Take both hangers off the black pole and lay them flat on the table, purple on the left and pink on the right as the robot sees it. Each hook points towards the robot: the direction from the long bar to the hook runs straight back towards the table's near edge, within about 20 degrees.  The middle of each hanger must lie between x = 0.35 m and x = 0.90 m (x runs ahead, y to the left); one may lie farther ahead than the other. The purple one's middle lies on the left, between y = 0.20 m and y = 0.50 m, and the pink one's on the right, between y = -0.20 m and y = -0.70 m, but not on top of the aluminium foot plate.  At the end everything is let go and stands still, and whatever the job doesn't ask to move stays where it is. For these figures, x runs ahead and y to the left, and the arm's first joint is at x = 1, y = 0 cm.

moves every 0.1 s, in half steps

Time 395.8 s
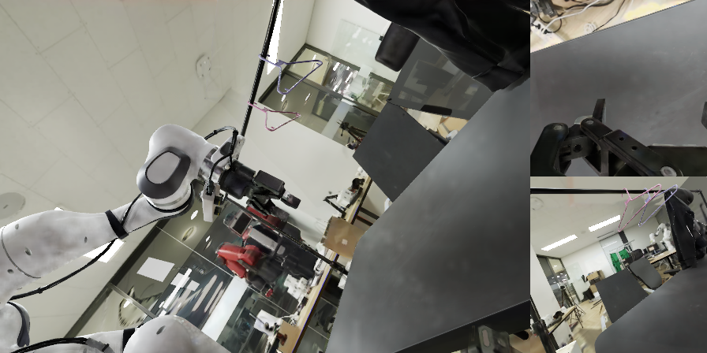C490 R539502392502599511483490598088e420411370

R519490521492496493460
R539480541483490485460
R547476549479488482464
R556472560473486480473
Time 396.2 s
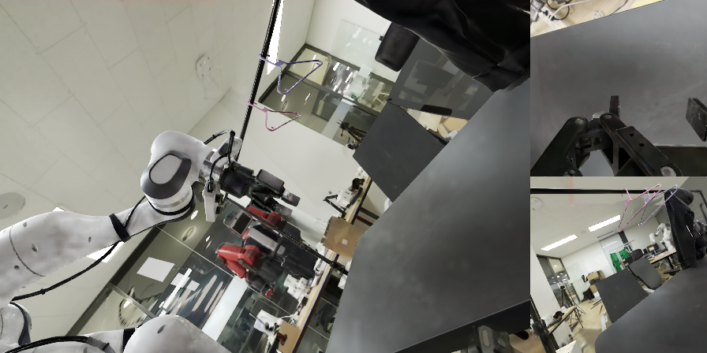C490 R543499397508600505478497597061e421411371

R562470561471486480483
R558472554473488480492
R562472557473488480500
R564470559473486480500
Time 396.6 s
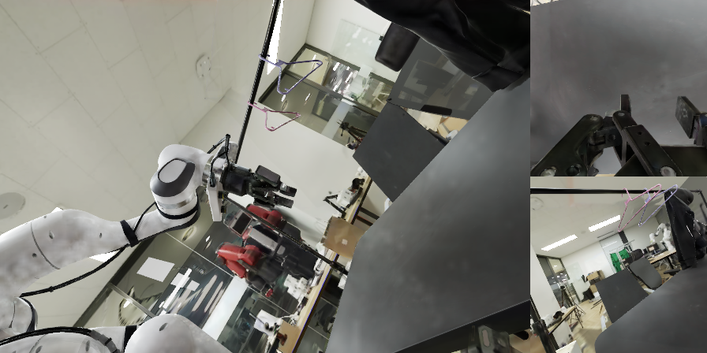C490 R551495406519598493471513595048e425408375

R560472554475488480500
R562472559475486480500
R566470561474486478500
R562472555475488480500
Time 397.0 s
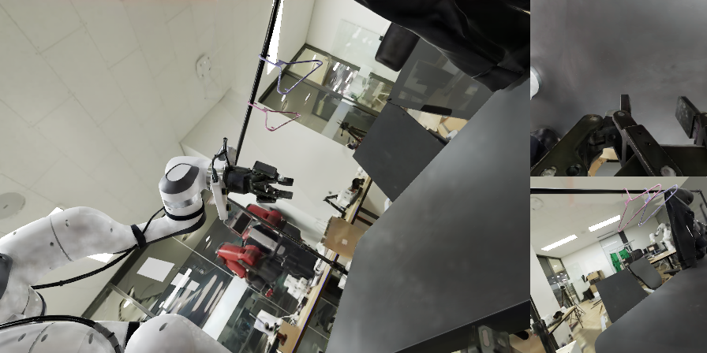C490 R558491415531594482466528590048e430406379

R564472559475488480500
R568470559473488480500
R564472553475488480500
R568472555475488480500
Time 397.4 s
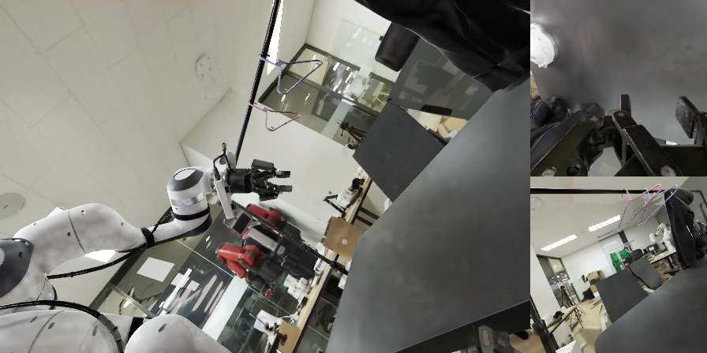C490 R566486424541587473464543583048e436404384

R572470557474486478500
R568472551477488480500
R570472557475488480500
R572470559476488478500
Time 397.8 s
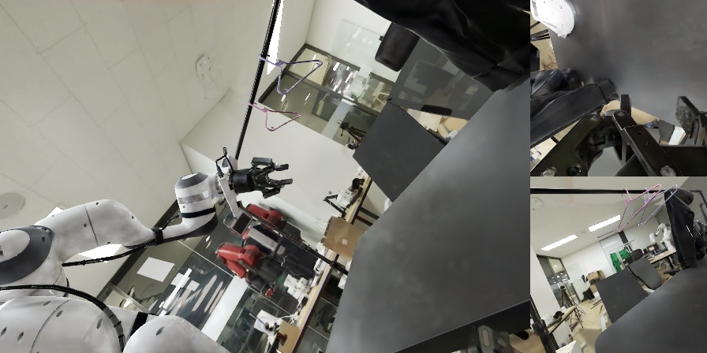C490 R574482433553578467463557574048e443403388

R566472555477488480500
R566472557475488480500
R568468557473490480500
R563470551475492480500
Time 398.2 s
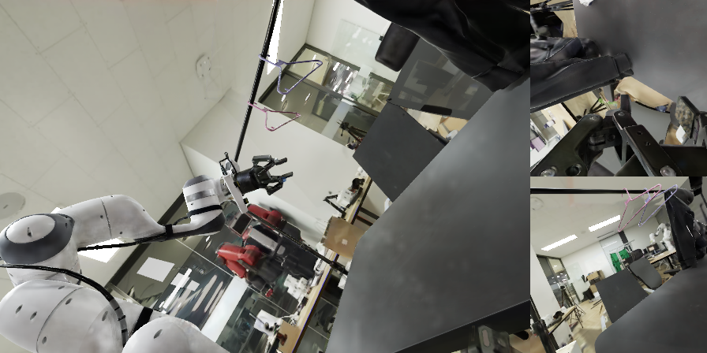C490 R583477442564567463465569563048e451403392

R564470557475490480500
R568468559473490480500
R562470553475490482500
R566470557475490480500
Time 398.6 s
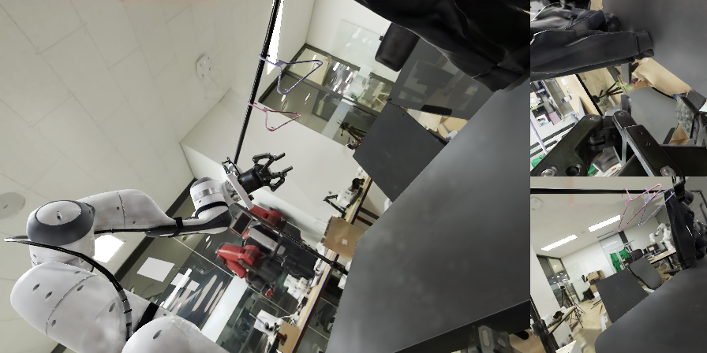C490 R591473451573555460468580551048e461404396

R568470561476490478500
R562472557477490480500
R564474561477490480500
R565470565475490480500
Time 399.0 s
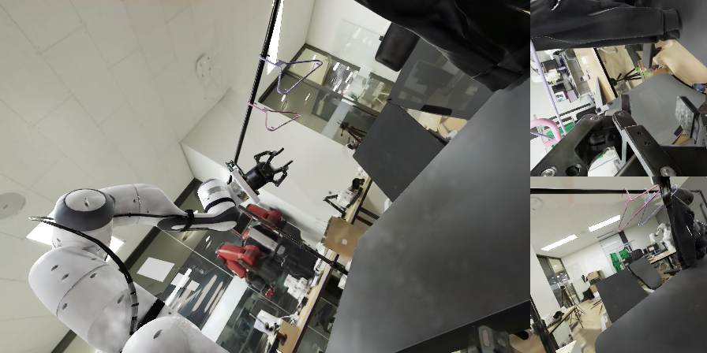C490 R599468459582541459474589539048e470405399

R558472560477490480500
R559472566475490480500
R561470569476488478500
R556474562477490480500
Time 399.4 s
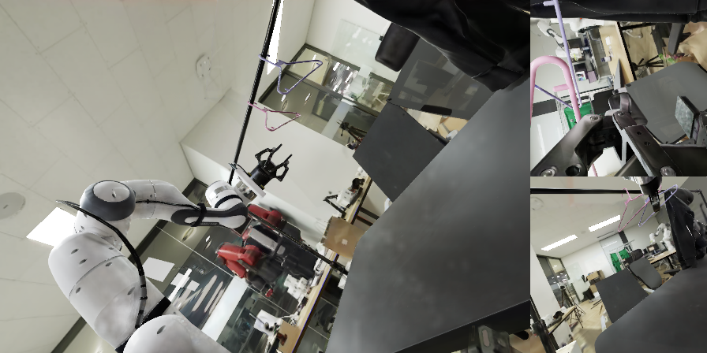C490 R607463468588527461482595526048e479409403

R552458556474488478500
R549438550470486476500
R536408535464484473500
R523386520462482471500
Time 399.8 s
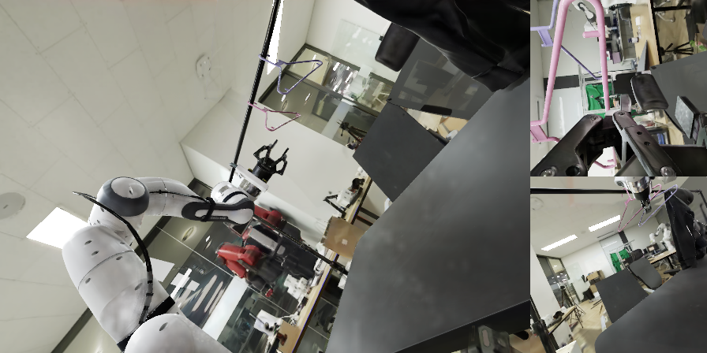C490 R614454476594510467494599512048e484411405

R512410505471488480500
R502444496481494489500
R496472496488498495500
R496488498490498497500
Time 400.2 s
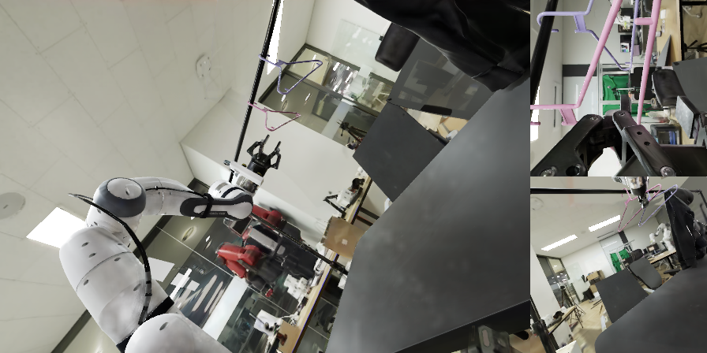C490 R615446477595501469500600504048e483410405

R496494498492498499500
R496494496494498500500
R496496494
R496496496
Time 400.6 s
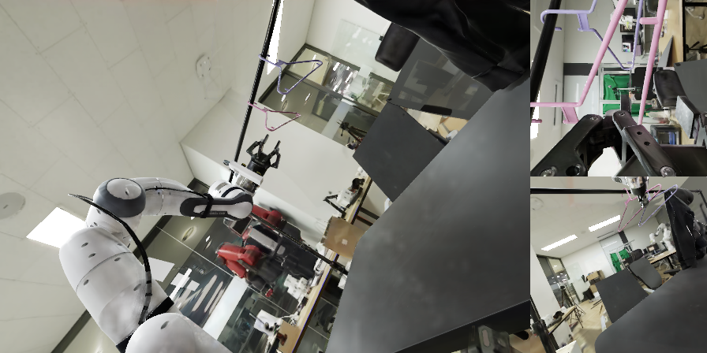C490 R615445476595500469500600502048e483410405

R496500498
R496502498
R496502500
hold
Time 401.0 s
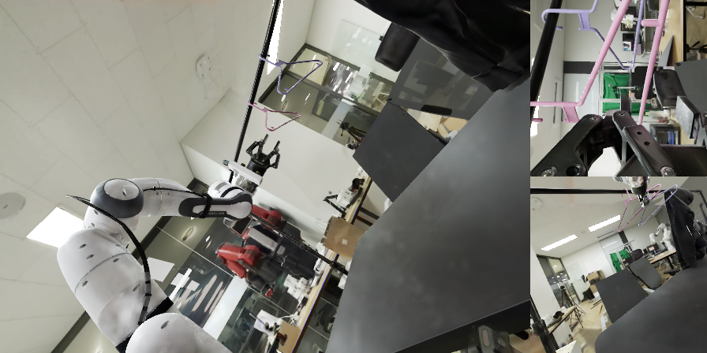C490 R615445476595500470500600501048e482410405

hold
hold
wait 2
R527504490
R547504483
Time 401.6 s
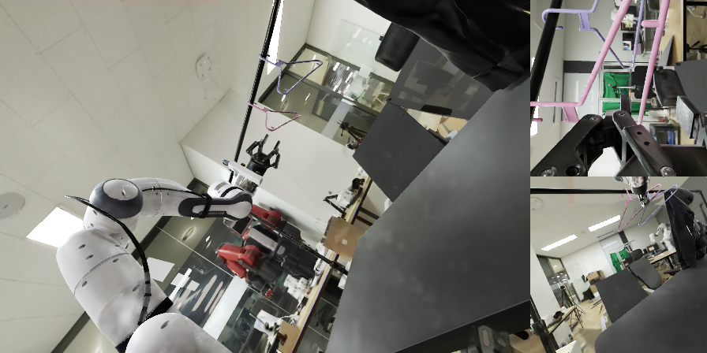C490 R615445475596500470500600500048e482410404

R562506478
R555506486
R555506492
R550506500
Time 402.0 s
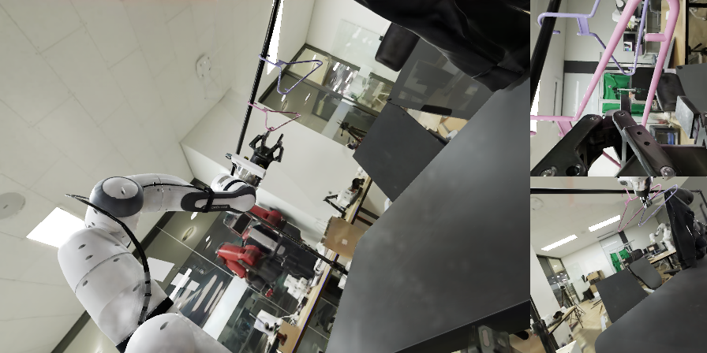C490 R621445471596499470501600499048e483410404

R550506502
R548506501
R546508501
R542508503
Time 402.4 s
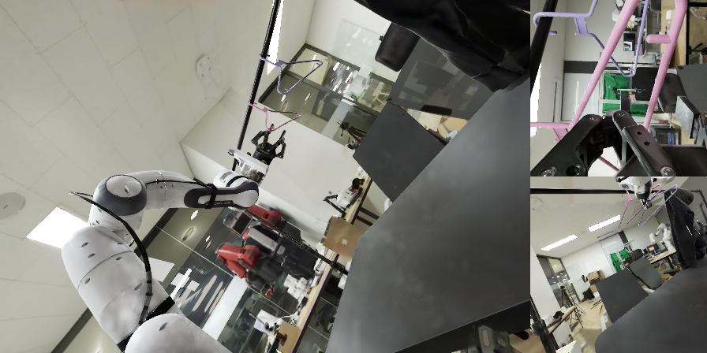C490 R625445470596499470501600499048e486411404

R540508503504500502500
R540506503
R538506503
R534504504504502502460
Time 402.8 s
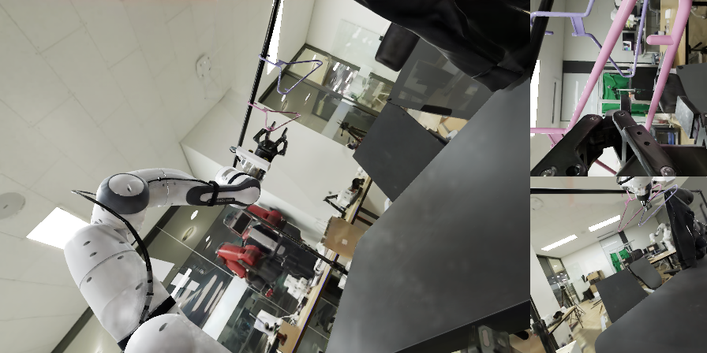C490 R628446469596500471500600500046e487412404

R528504506502502502460
R524506508502500502460
R522506508502500502465
R520506505502500502474
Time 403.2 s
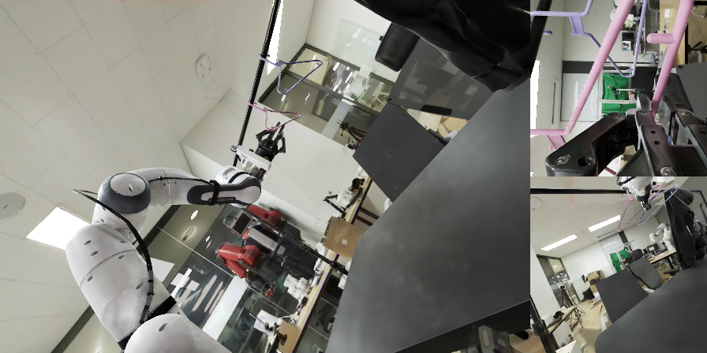C490 R628446470596500471500600501012e488412404

R520504505502502502484
R518504505502502502493
R514502505500502502493
R508502505500500502493
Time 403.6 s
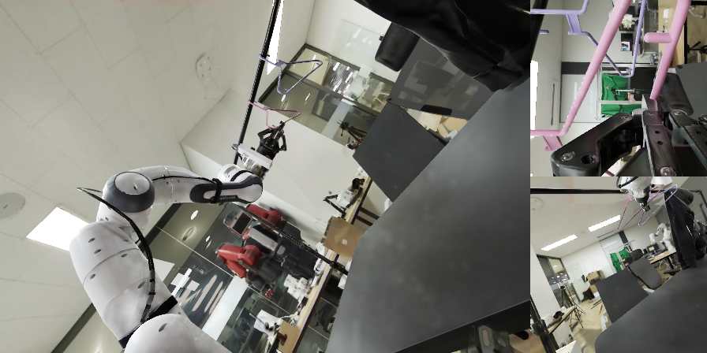C490 R631446470595501470500600501007e490413405

hold
hold
R496502500
R496502500
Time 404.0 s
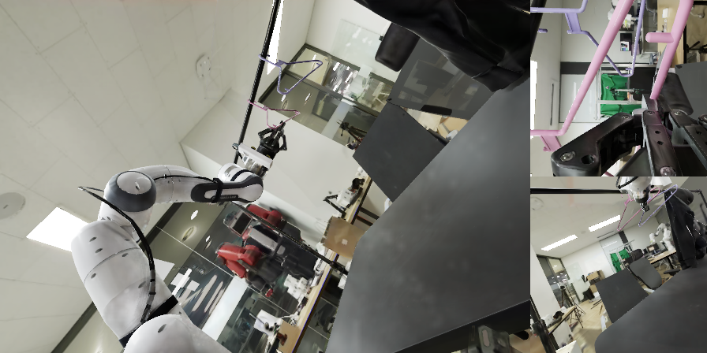C490 R631446470595501470499600502007e490414405

R496502500
R496502500
R496502500
R496502500
R496502498
R496502498
R496502498
R496502498
R496502498
R498502498
R498502498
R498502498
R498502498
R498502498
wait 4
R496488496
R494474496
R490460493
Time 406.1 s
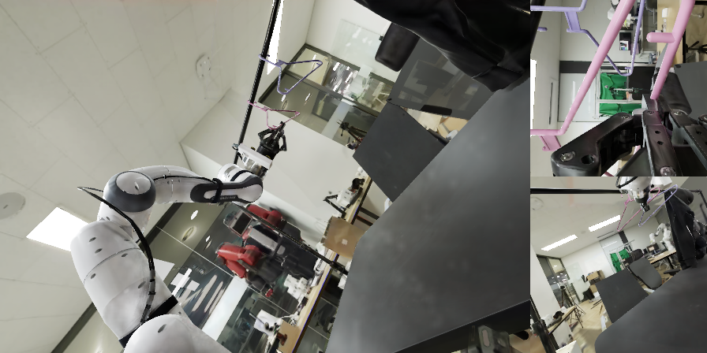C490 R631446471596501471499600501007e490414404

R489446491
R481446487
R475454482
R466470477
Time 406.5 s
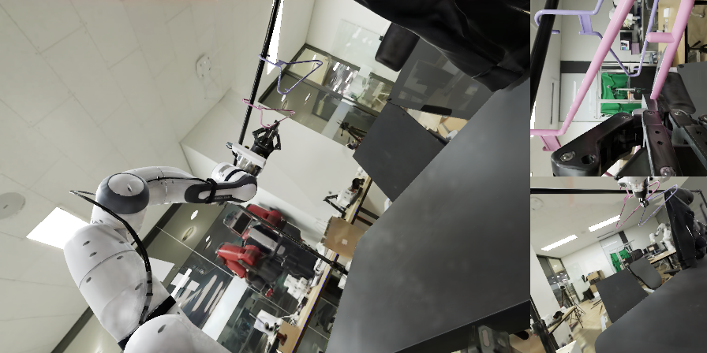C490 R628441470596502471499600501007e486412403

R458482473
R446486468
R438488463
R427488457
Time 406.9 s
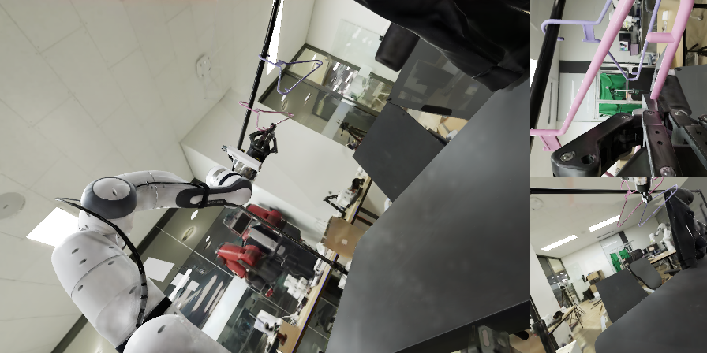C490 R622440467596502471498600500007e480409401

R417494452
R423518452512508495494
R433540457521514493494
R444558464525520492493
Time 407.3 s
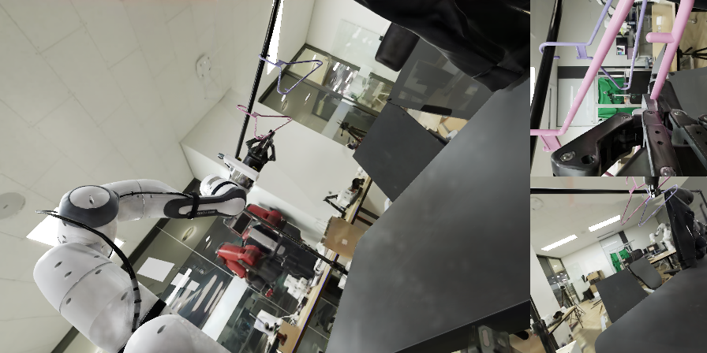C490 R612446461595504468497600505006e472406399

R460544477521518491494
R463546485521520489494
R465550487525522490494
R463562487527524488494
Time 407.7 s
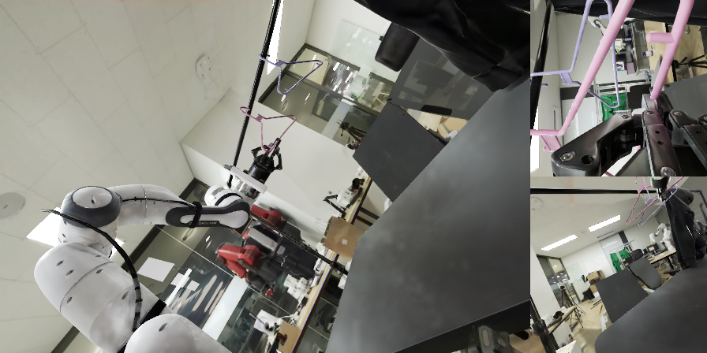C490 R606456457592506460500599515007e472406400

R472546494523518490494
R472548494523518490494
R471552492525522490494
R465560489527524490493
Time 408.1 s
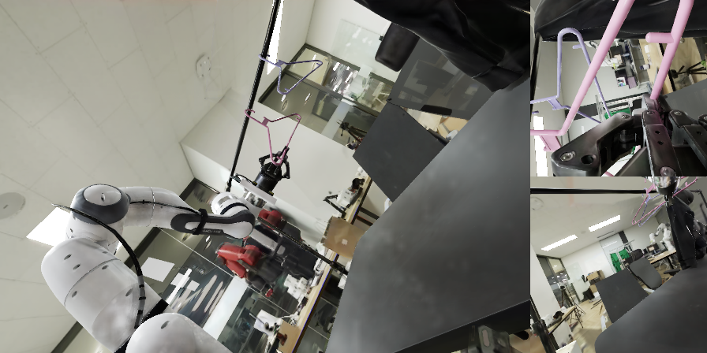C490 R601467454588508453504597525007e475407402

R472544498521518491494
R476550496523520490494
R478554492527524490494
R479558490527524490493
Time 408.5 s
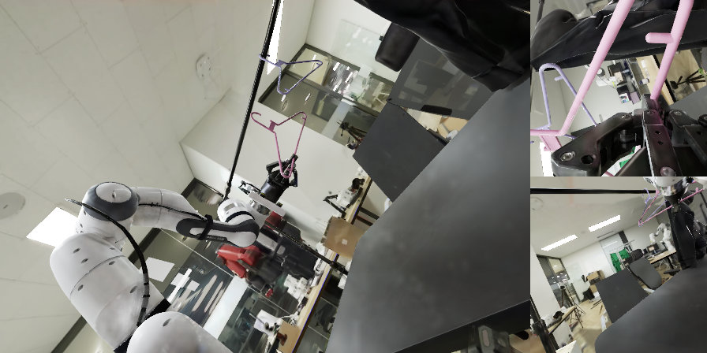C490 R597477451583513446509593535007e478409404

R483566489531526490494
R489572487533528488494
R495558492529526488494
R505558490529528488493
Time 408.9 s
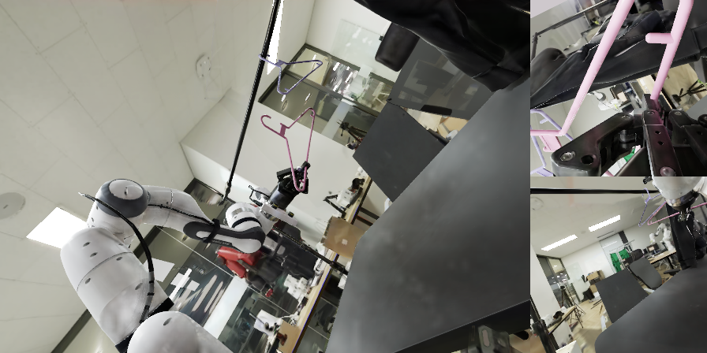C490 R594489447577519439516587547007e483411406

R511562489533532488493
R515548493527528490494
R523552490529530490493
R529558484533532490494
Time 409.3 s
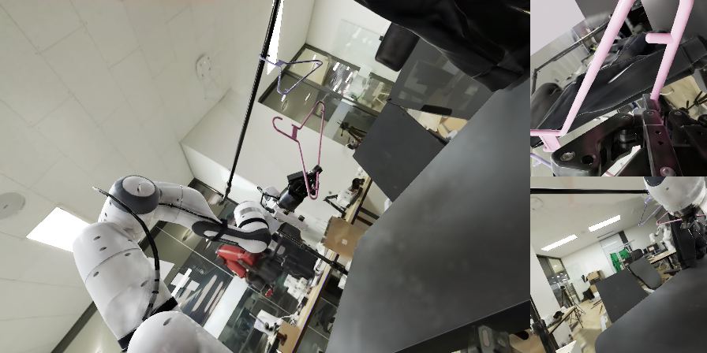C490 R594499443570526433525579557006e489414408

R527544490527526492494
R535550486529528492494
R541558483535530490494
R539548491529524492494
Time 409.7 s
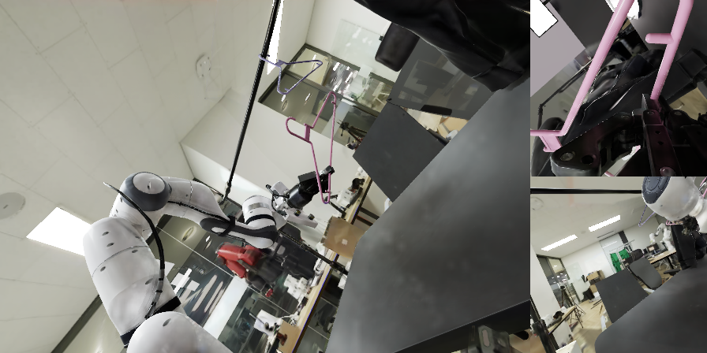C490 R597508438562533429535569563006e494417409

R547554487531526492494
R549562484535530492494
R543548491529524494494
R547554487531526492494
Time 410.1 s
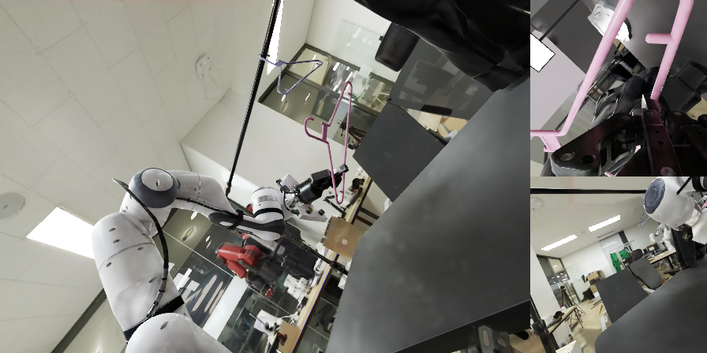C490 R601516434554542427545559567006e499420408

R551562484535528492494
R543550489529524492494
R547556485531526492494
R549562482535530492494
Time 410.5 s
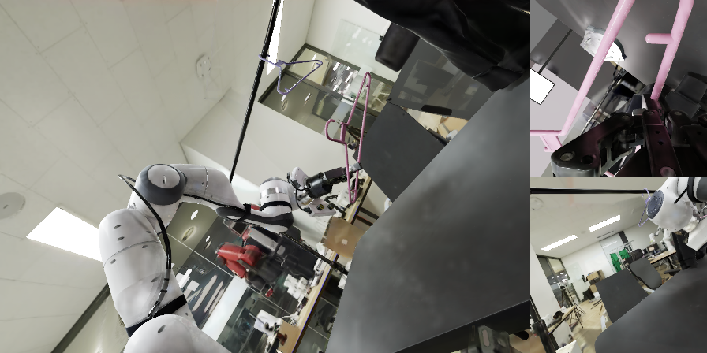C490 R605525430547551428554547569006e504423407

R543550489529524494494
R549556486530526494494
R551564482533528492494
R543552489527524494494
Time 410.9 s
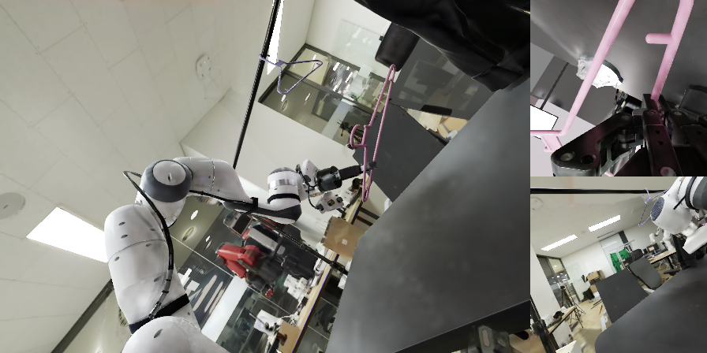C490 R610533425540561432564535569006e509427404

R547558483529526492494
R549564482533528492494
R543552487527524494494
R547558481529526494494
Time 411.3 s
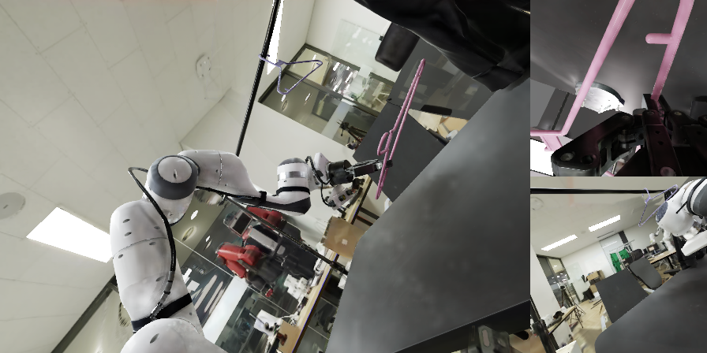C490 R614542421534570437572524565006e513430401

R552564480531530492494
R545552487525524494494
R547560481527526494494
R550568480530528494494
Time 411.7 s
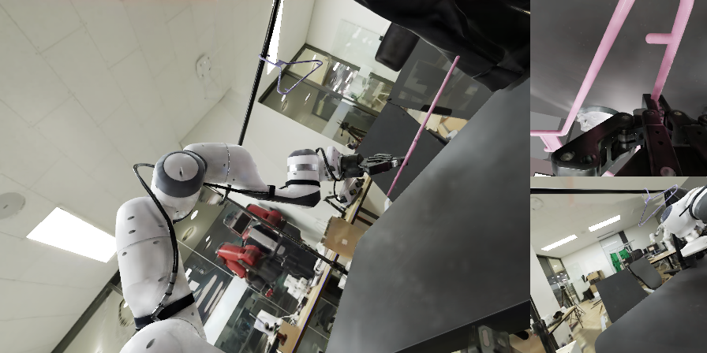C490 R619550417529577443580513558006e517434398

R543558485527524494494
R545568483525522494494
R543578485523522494494
R539574489520520495494
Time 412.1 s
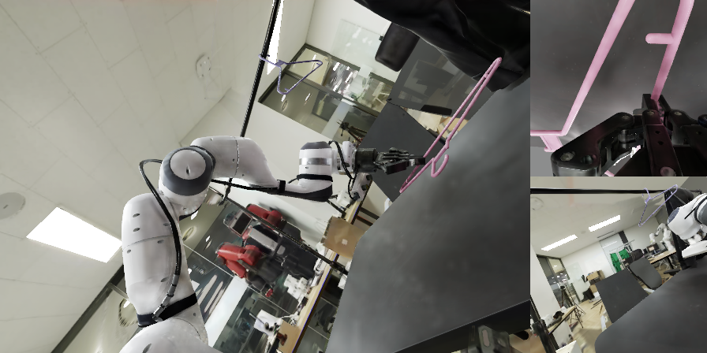C490 R623559414525583451586504551006e521438395

R535584492516516497494
R530586496512514497494
R526568500508510499494
R522566504504506498494
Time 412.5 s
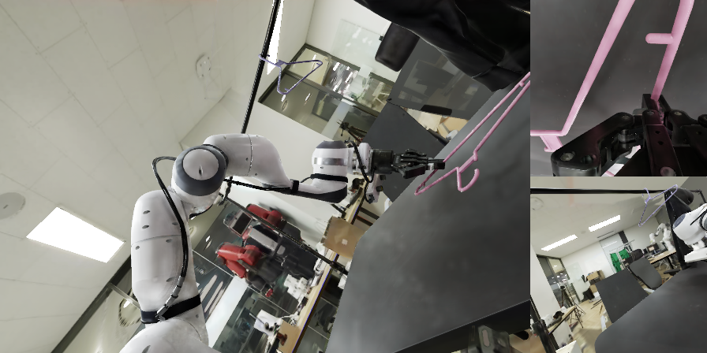C490 R624569412523586455589500546006e525444393

R522558506
R520554505
R520540503
R522534504
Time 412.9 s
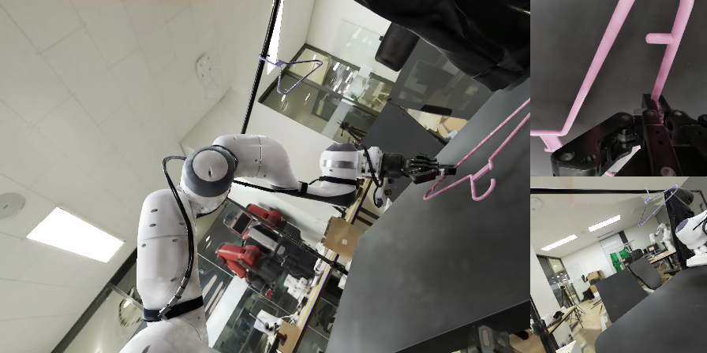C490 R624577412522588457589500545006e527449393

R522530504494502496494
R522528504494500496494
R522528504494500496494
R522528504494500496494
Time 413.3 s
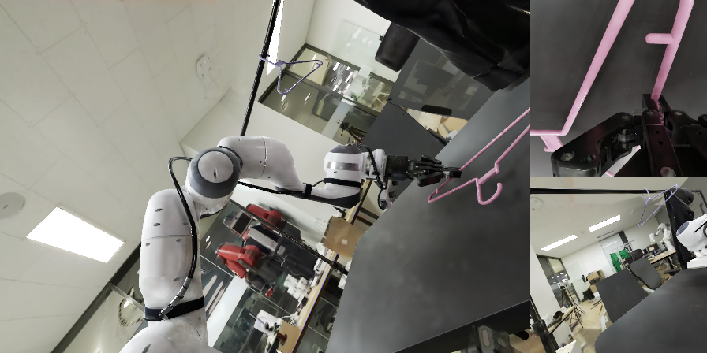C490 R624581413521588457589500545006e528451394

R522526502494500496494
R522526502494500496494
R522522500494500494494
R522516500494500494494
